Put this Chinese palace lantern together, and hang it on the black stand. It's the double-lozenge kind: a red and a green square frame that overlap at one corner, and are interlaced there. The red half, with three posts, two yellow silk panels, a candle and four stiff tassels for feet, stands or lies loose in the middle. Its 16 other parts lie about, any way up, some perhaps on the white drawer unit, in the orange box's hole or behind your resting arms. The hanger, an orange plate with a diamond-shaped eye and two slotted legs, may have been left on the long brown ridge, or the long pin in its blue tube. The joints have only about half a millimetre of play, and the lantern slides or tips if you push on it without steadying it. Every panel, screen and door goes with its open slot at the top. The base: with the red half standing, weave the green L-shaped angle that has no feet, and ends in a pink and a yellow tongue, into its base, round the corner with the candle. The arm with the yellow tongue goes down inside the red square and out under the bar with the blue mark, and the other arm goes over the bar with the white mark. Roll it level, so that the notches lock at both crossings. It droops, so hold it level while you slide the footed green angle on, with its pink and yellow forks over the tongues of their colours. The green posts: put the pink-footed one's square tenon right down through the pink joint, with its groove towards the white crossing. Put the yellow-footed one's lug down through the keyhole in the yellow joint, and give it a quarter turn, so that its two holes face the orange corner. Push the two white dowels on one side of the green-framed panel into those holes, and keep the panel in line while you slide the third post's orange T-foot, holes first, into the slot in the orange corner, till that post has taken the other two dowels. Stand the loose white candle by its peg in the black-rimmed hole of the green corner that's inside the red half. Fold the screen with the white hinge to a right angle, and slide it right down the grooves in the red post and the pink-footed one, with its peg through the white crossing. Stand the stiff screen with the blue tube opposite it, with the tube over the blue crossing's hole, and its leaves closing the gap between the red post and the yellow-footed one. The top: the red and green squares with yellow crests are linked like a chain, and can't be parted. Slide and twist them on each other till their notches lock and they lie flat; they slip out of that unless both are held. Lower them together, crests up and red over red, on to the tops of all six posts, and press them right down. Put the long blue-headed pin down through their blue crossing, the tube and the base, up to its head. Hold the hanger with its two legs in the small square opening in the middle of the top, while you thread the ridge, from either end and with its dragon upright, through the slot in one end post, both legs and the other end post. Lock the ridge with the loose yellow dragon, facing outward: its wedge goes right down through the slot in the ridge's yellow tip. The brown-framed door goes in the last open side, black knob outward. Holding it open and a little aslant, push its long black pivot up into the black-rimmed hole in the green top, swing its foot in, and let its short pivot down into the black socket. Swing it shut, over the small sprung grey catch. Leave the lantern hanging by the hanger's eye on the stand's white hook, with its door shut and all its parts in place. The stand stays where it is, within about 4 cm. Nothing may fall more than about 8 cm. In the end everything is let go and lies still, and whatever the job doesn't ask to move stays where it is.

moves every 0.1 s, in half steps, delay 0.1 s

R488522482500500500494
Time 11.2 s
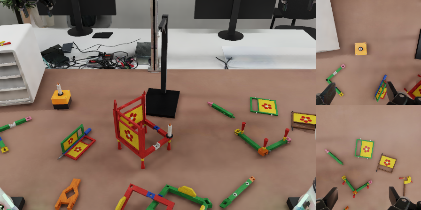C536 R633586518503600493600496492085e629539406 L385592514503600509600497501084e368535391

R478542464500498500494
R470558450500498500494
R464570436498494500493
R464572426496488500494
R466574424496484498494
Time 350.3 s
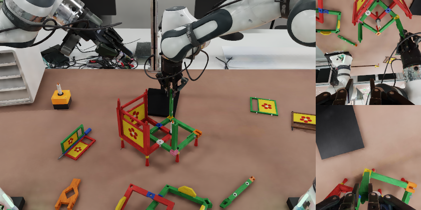C536 R513661482500600503590501456016e591548401 L478595438575566496507498600029e375544333

R504502494498532506490
R502502494498532506490
R502502494498530506490
R502502494496530506490
R502502494496530506490
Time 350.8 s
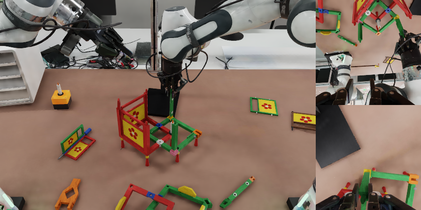C536 R513661482501600504580502440016e590548401 L478595438575566496507498600029e375544333

R502502494496522506490
R502502494498514506490
R500502494498508506490
R500502494498504506490
R500502494496502506490
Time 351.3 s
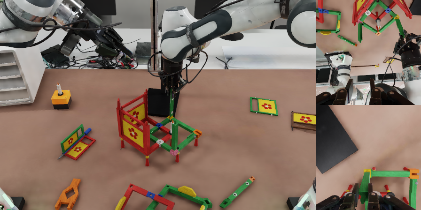C536 R513661482501600504573502432016e590547400 L478595438575566496507498600029e375544333

R500502494496502506490
R500502494
R500502492
R498502492
R498502492
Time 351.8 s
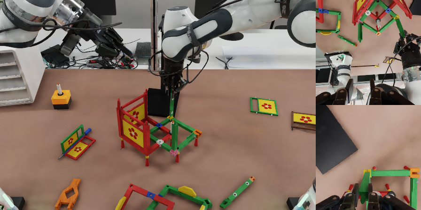C536 R514661482499600503572503431016e591547400 L478595438575566496507498600029e375544333

R498502492
R498502492
R498502492
R498502492
R498502492498500500514
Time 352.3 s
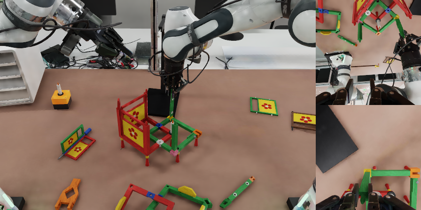C536 R514661482498600503573503431016e591547400 L478595438575566496507498600029e375544333

R498502494500500498512
R500502494500500498512
R502500500500500498505
R500492510
R500488516
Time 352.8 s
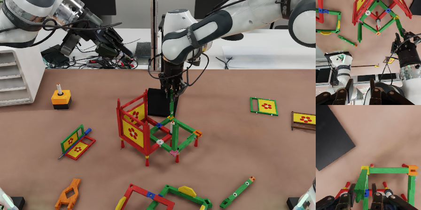C536 R513662479499600501573502432028e591547400 L478595438575566496507498600029e375544333

R500488516
R502488516
R502490514
R502492510
R502496504
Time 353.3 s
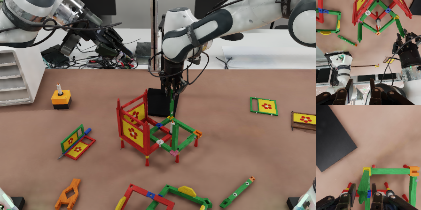C536 R513661481498600502573503431028e591547400 L478595438575566496507498600029e375544333

hold
hold
R502502496
hold
hold
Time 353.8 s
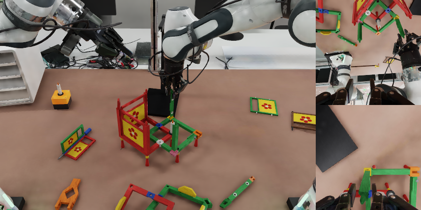C536 R513661481498600502573503431028e591547400 L478595438575566496507498600029e375544333

hold
hold
hold
hold
hold
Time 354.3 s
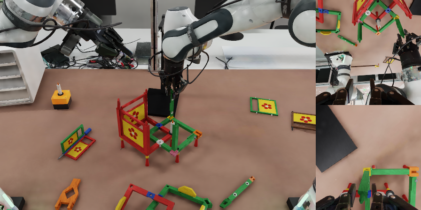C536 R513661481499600502573503431028e591547400 L478595438575566496507498600029e375544333

hold
R500474500
R500446500
R502420500
R502404498
R506426496
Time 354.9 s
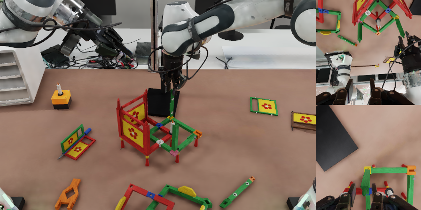C536 R513655481499600502573502431028e592546399 L478595438575566496507498600029e375544333

R506456496
R506486498
R506502498
R506506500
R504506500
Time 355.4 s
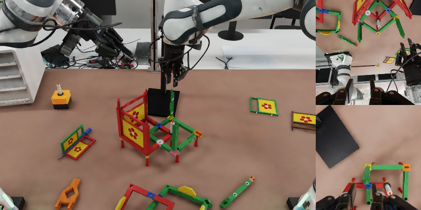C536 R513646481499600502573503431028e595544398 L478595438575566496507498600029e375544333

R504506500
R504506498
R502506498
R500504498
hold
hold
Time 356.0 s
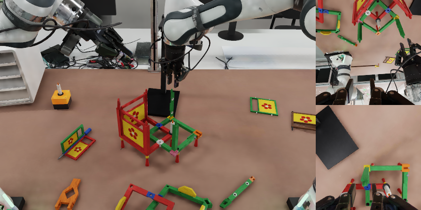C536 R514647481499600502572502431028e595544398 L478595438575566496507498600029e375544333

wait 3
R510482508 L478506520
R524464512 L456514538
R534448516 L438518556
R556448522 L428528566500502506500
R576454526 L428538570502504516500
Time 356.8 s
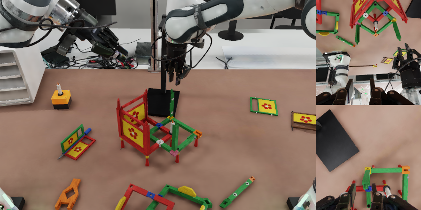C536 R516645483499600503572503430028e597543398 L474596442576565497505499600029e376544334

R592466530 L430546570500504524500
R576480518 L452536554500506520500
R578490516 L454534556500508522500
R580496516 L452534562500508526500
R588500522 L442540572500508532500
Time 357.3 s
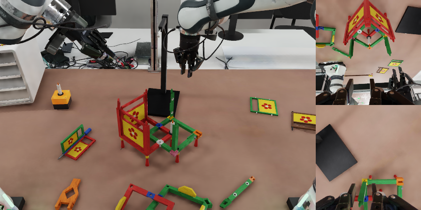C536 R529641490499600503572503430028e602541398 L462603451569572499503498600029e378543338

R570498516 L458530562498506524500
R572500518500494502500 L458532566496506524500
R574504520500492502500 L456536568496506528500
R584508526502490502500 L448544574498506532500
R566504520502492502500 L462532562498504524500
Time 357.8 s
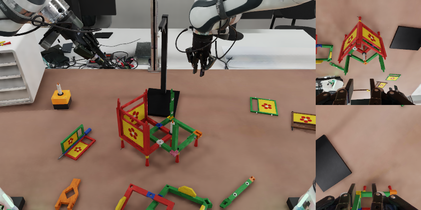C536 R542643496500600503573502431028e606540398 L452609460558582499503498600029e381540345

R570506520502490500500 L462532566498504524500
R570508520500486500500 L456536570498502526500
R580510526500484500500 L448542580500502530500
R564506520500488500500 L462534570500502522500
R566510524502488500500 L462536574500502522505
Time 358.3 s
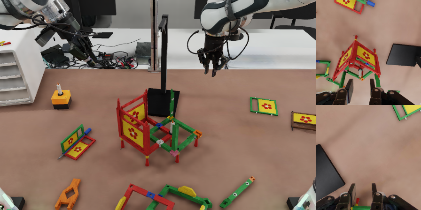C536 R556646501501600503577501436028e608540400 L443615468546589499503500600029e382538353

R568514524502486500500 L458538578500502524505
R576520530502484500500 L448544584500502528500
R562514522500488500500 L464532572500502522500
R564518526500488500500 L464534576500504520500
R566522530500488500500 L460538578500504522500
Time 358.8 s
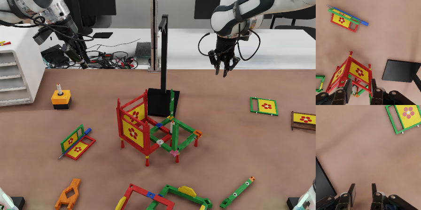C536 R568650506502600504581500441028e610540401 L434622476534594499501500600034e383536362

R574530536500486500500 L450542586500502526500
R558526530500490500500 L464532574500502518500
R558532532498488502500 L466534576500504518500
R556534534498488502500 L460538580502504520500
R564540538498486502500 L452544588502504524500
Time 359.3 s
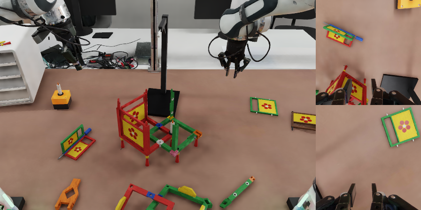C536 R581654511504600504585499447028e611540404 L425629485522597499500501600034e381534372

R550532532498490504500 L468534576502504518500
R552536534498490504500 L470536578500504518500
R552538536498488504500 L464540582502504520500
R560542542498486504500 L456544588502502522500
R546532536498490504500 L472534578502504514500
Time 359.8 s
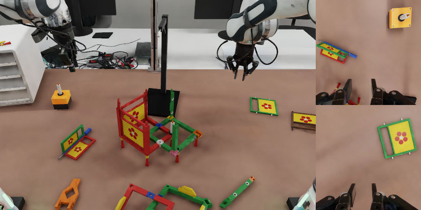C536 R593661516504600503589498454028e610542408 L415635493508600499499501600034e377534382

R550536540498490504500 L472538580502504516500
R550540544498488504500 L466542584502504518500
R556546550498486506500 L460548590504502522500
R542538542498490506500e504528548 L476538578502504516500
R542544544498488506500 L474542580502504516500
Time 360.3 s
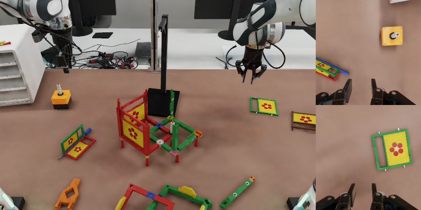C536 R605668520504600502592497460028e610546414 L406642502494600499498501600034e372536394

R540550544498486506500 L470546582502504520500
R546558548498482508500 L460552586502502526500
R534546542498486506500 L474544572500502520500
R530558540498488506500 L474550574498504516500
R522568538498486508500 L466554578498504514500
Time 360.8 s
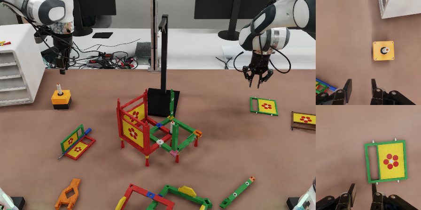C536 R615677525504600501595497469028e611550422 L398648511481598499497500600034e367540406

R518574536500486510500 L458556582500504514500
R514564532500488508500 L468550572500504512500
R508542528500494508500 L476550566500504508500
R496520524500496506500 L482548558500504506500
R488504522500498508500 L484544554502504506500
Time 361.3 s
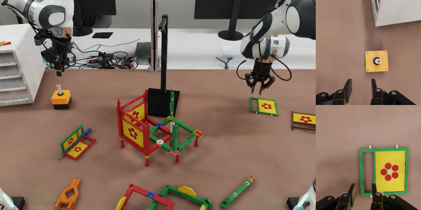C536 R620688527503600500597497475028e610556428 L391655519476597498496501600034e363545415

R486498520502500508500 L484540552502504504500
R488498516500500508500 L488538550502506504500
R490500514500500508500 L492534548502506504500
R494500512500500506500 L494534546504506504500
R498502506 L496534544504508504500
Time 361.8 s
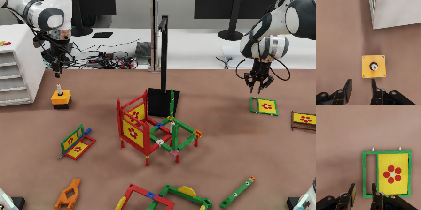C536 R618687529501600501597499476028e611557429 L387659522476597497495502600034e362547419

R498504502 L496534544504508504500
L496534546504508502500
L500530544504508502500
L502528542504508502500
L504524538504508502500
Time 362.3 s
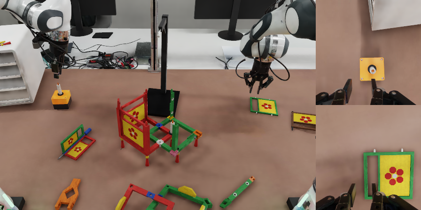C536 R618688530499600501597501476028e611557430 L385661523475597497495502600034e361548421

L506524536504508504500
L506522536504508504500
L508522530504506502500
L506520522
L502512512
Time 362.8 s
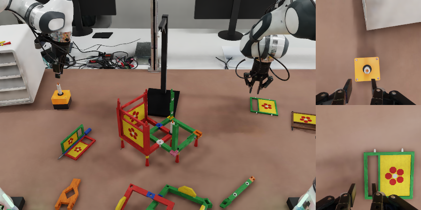C536 R618688530499600501597501476028e611557430 L386663527474597499498500600034e361550423

L498504504
L496496500
L498492496
L498492494
L498492494
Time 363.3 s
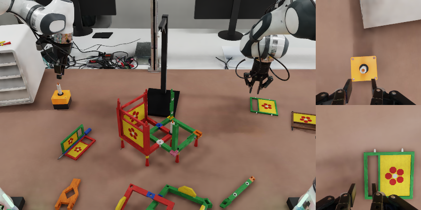C536 R618688530499600501597501476028e611557430 L386664529475597500498500600034e360552426

L498494494
L498494494
L498494494
L498496492
L498498492
L498500490
L498502490
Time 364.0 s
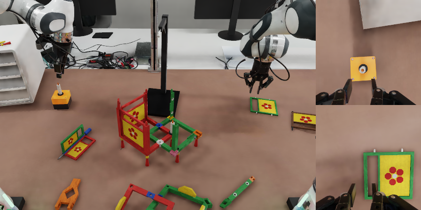C536 R618688530500600501597501476028e611557430 L386663529474597500498499600034e361551425

L498502492
L500502494
hold
hold
L494520502
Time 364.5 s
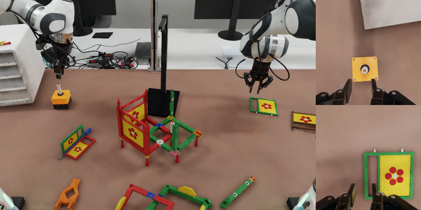C536 R618688530500600501597501476028e611557430 L386664528474596500498500600034e361551425

L488540504
L484558506
L484568510
L490562512
L496558516498502498500
L500550518
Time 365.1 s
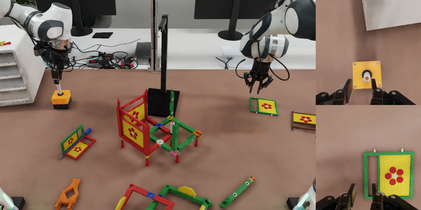C536 R618688530500600501597500476028e611557430 L382671526473596499498500600034e360552426

L500544518
L502540520
L502536522
L502534520
L502534520
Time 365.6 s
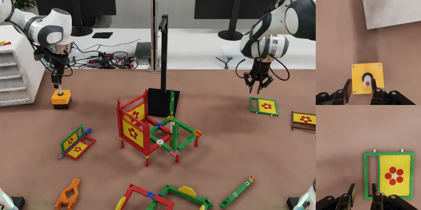C536 R618688530500600501597500476028e611557430 L381676526474596498498501600034e359554428

L502534520
L502532518
L504528518
L506522518
L506518518
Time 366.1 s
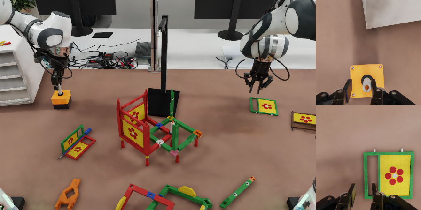C536 R618688530500600501597501476028e611557430 L380679526474596498498501600034e359555429

L506516518
L506516518
L506514516
L506512514
L504506512
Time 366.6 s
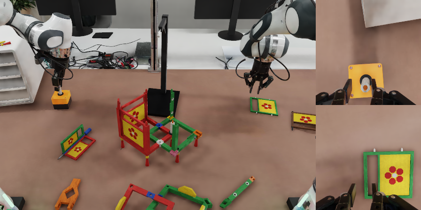C536 R618688530500600501597501475028e611557430 L381681527474596499499501600034e359556430

L502502510
L500498506
L498496500
L498496496
L498496494
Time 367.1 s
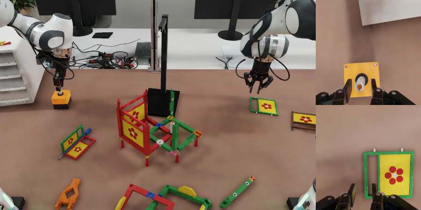C536 R618688530500600501597501475028e611557430 L381682529475597499498500600034e358558432

L498496494
L498496494
L498496494
L498496494
L498496494
L498496494
L498496494500500502466
L498496496500500502466
L498496496500500502468
L498496498500500502484
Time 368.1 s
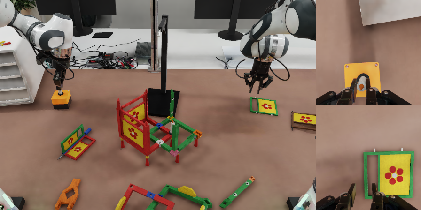C536 R618688530500600501597501475028e611557430 L381681529474597499498501600015e359558432

L498498498500500500486
L498500498500500500486
L498500498500500500486
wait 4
L500482498
L500464498
L500448498
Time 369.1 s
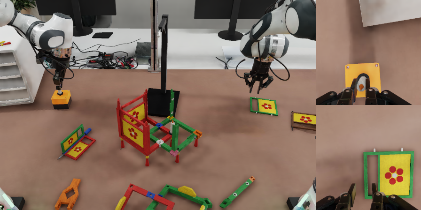C536 R618688530500600501597501475028e611557430 L381680529473596499498501600014e359557431

L502438498
L508452494
L514472492496500494490
L518490490496500492490
L520504488494500490490
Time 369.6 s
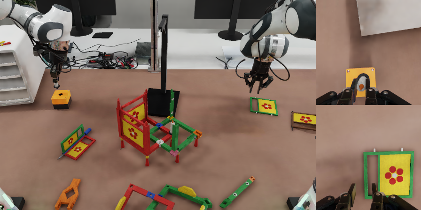C536 R618688530500600501597501475028e611557430 L378671530470595501498498600014e360554428

L520508488494500490490
L520506490494500490490
L516502494496502492490
L510502498498502494490
L506500502
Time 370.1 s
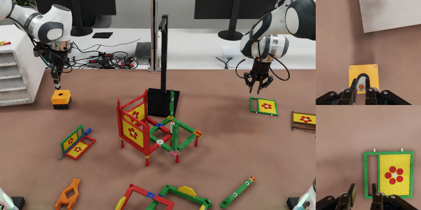C536 R618688530500600501597501475028e611557430 L380672528472596499498500600014e360554428

hold
hold
L498500504
hold
hold
